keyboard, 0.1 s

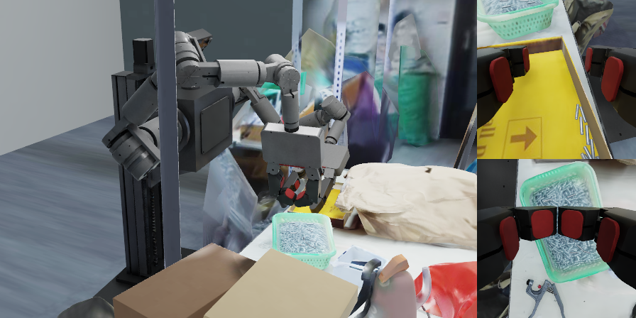R 182 742 1606, 11 96 26, 93 -1 -38, 1. L 218 850 1841, -45 53 -72, -83 6 56, 106. Base. Head 0 30. Camera 884, 0 34 94, 100 0 0

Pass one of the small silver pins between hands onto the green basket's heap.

R> x1 L> s2
